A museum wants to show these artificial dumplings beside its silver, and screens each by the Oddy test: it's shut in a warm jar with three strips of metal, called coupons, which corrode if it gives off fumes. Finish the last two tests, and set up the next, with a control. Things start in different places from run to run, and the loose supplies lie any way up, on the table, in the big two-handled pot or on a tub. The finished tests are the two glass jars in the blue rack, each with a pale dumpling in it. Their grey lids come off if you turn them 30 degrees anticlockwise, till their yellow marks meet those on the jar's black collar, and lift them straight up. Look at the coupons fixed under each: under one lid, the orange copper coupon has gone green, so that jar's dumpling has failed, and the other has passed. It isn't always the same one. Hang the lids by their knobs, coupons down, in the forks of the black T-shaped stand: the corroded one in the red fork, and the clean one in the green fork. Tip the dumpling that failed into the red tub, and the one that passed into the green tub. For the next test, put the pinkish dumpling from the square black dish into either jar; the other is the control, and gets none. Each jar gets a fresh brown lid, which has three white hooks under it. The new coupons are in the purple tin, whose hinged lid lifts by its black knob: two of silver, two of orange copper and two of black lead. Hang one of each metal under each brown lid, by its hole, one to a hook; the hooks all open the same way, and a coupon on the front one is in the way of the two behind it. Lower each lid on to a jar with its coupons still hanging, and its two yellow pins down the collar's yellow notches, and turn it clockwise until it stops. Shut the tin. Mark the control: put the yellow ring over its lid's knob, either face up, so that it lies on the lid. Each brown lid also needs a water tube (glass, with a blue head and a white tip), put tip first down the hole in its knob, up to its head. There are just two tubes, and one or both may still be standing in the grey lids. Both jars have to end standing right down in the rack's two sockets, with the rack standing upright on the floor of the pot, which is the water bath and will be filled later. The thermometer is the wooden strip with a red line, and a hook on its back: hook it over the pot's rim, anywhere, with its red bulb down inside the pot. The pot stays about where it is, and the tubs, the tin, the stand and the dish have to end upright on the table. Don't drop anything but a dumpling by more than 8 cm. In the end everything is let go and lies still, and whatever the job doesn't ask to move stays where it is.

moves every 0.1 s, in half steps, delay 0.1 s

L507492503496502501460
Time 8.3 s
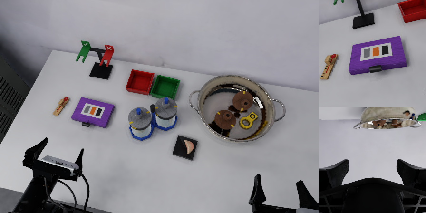C561 R572655286519524595402503519100 L427661310513533594594525478100

L511482506492506502460
L532454516486514503460
L548428522484522499472
L582406537480534500485
L605398549478544501500
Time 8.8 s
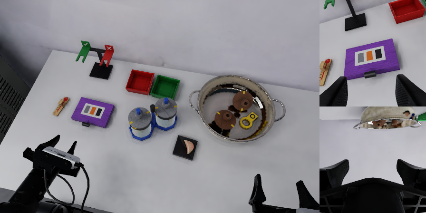C561 R572655286519524595402503519100 L432653313519541589591526469041

L625424559470550502500
L634454561466552505500
L640496562460550507500
L644520559459548507500
L630546554460540507500
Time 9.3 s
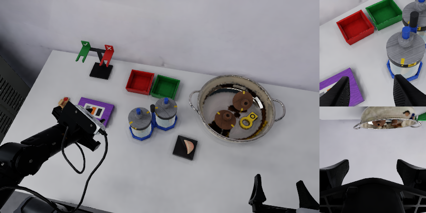C561 R572655286519524595402503519100 L457643327543560567574518436039

L615562547462534504500
L588566536468526505500
L567558526474518504500
L542534513484512501500
L523512503491506498500
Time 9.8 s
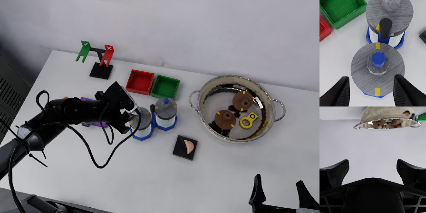C561 R572655286519524595402503519100 L475656337549577541560505420039

L514500499
L512496497
L510496498
L510496498
L508496498
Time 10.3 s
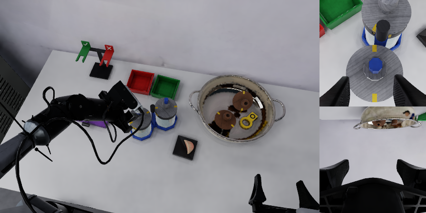C561 R572655286519524595402503519100 L477657337550577539559502419039

L505498497
hold
hold
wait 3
L510514506500502502500
L519528512502504502500
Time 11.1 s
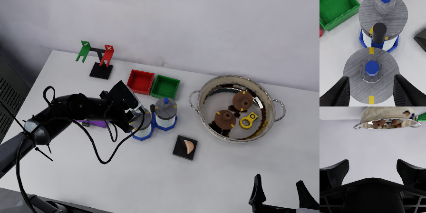C561 R572655286519524595402503519100 L478658337551577538558501419039

L522534518
L521532522
L516528519
L514526515
L506516511
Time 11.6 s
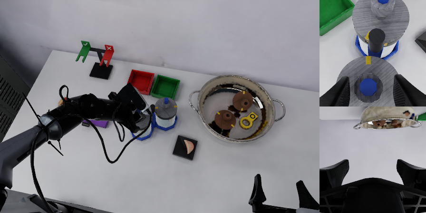C561 R572655286519524595402503519100 L482663339552577537556502417039

L499510506
L497504505
L497504503
L497504503
L497504503
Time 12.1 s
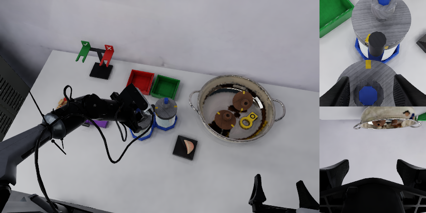C561 R572655286519524595402503519100 L483664340552577537556502417039

L497504503
L496504501
hold
hold
hold
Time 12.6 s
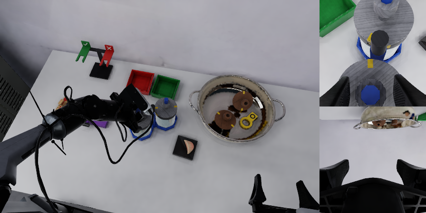C561 R572655286519524595402503519100 L483665340551577538557503418039

L500500500500502502495
L500500500500502502495
L500500500500502502495
L500500500500502502495
L500498500500502500495
L500498500500500500495
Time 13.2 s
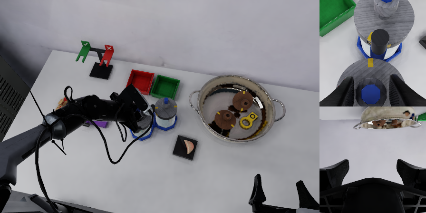C561 R572655286519524595402503519100 L483665340551577538557503418030

L500498500500500500495
L500498500500500500495
L500498500500500500495
L500498500500500500495
L500498500500500500495
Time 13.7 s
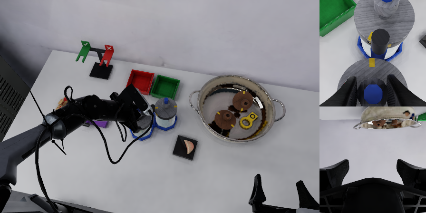C561 R572655286519524595402503519100 L483665340551577538556503418026

L500498500500494500508
L500498500500488500500
L500498502500482498500
L500498502502476498500
L498498502502474498500
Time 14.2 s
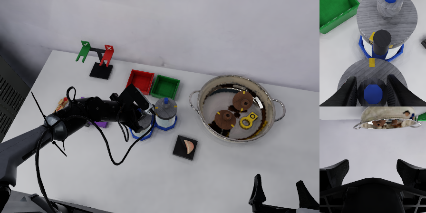C561 R572655286519524595402503519100 L483665340548578541563503422026

L496498501502474498500
L496498501502476498500
L496498501502478498500
L496498501502478498500
L496498501503480497500
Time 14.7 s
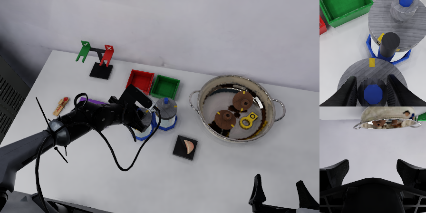C561 R572655286519524595402503519100 L482665340541578547573503432026

L496498501503480497500
L496498501503480497500
L497498503502480498500
L497498503502480498500
L498498500502480500500
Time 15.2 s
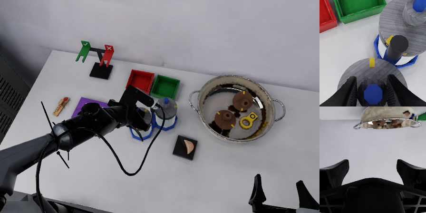C561 R572655286519524595402503519100 L482665340534578553582503443026

L498498500502478500500
L498498502502476500500
L498498502502474498500
L498498502500472498500
L498498502500472498500
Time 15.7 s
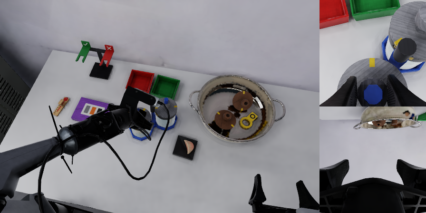C561 R572655286519524595402503519100 L481665340525577559590504457026

L498498502500476500500
L498496502502482500500
L496494501502490500500
L492492500
L494482499
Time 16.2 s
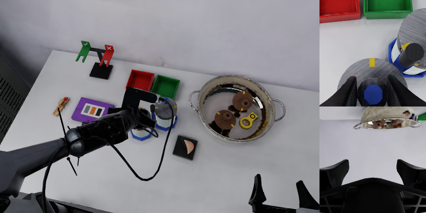C561 R572655286519524595402503519100 L480665340517577561595503470026

L494474499
L496458501
L496446499
L496434499
L500428498
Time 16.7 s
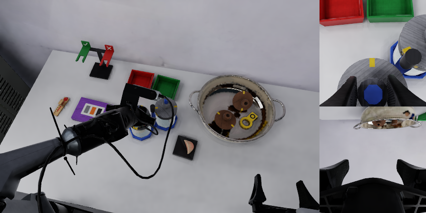C561 R572655286519524595402503519100 L480660340515577562595505470026

L500428500
L502430500
L502450498
L500470498
L500484498
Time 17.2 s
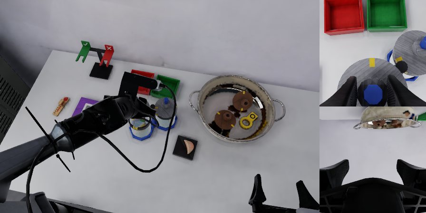C561 R572655286519524595402503519100 L480649340515577562595505470026

L500488498
L500488498
L502488500
L502490500
L500492500
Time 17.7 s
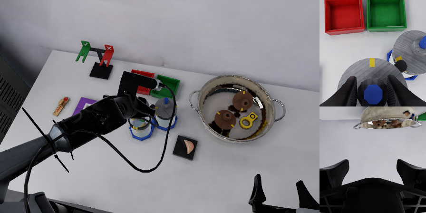C561 R572655286519524595402503519100 L480648340516577561595504470026

L500496500
hold
hold
hold
L489490515500498500504
L477482525
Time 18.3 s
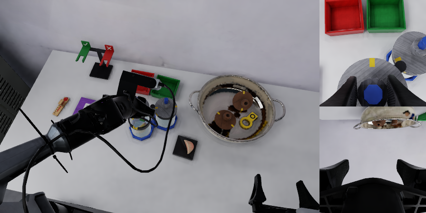C561 R572655286519524595402503519100 L480647340516577562595504470026

L455468549
L440464562500498500500
L418466585500496500500
L405472600500496500500
L401504609500496502500
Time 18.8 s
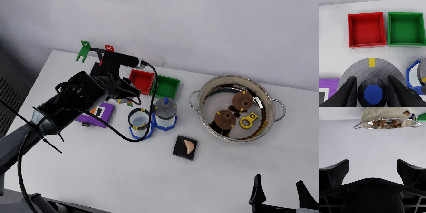C561 R572655286519524595402503519100 L467640353515576563596503474026

L404538613498496502500
L420584601498496500500
L433612588500496500500
L456618569
L469616556500498500500
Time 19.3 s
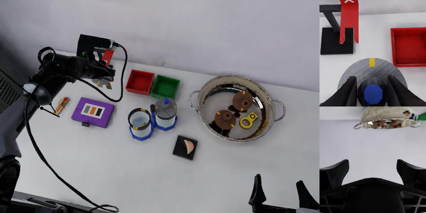C561 R572655286519524595402503519100 L449651373511577563597503478026

L484592540
L493570532
L498544519
L500526508
L500516502
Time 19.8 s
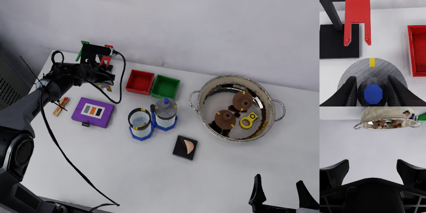C561 R572655286519524595402503519100 L446665380511577563598503478026

L500514500
L500514500
L500514500
L500514498
L500510498
L500504500
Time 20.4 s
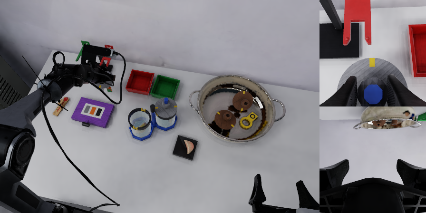C561 R572655286519524595402503519100 L446666380511577563598503478026

hold
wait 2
L496498521
L493498542
L490496557498500498500
L490494557
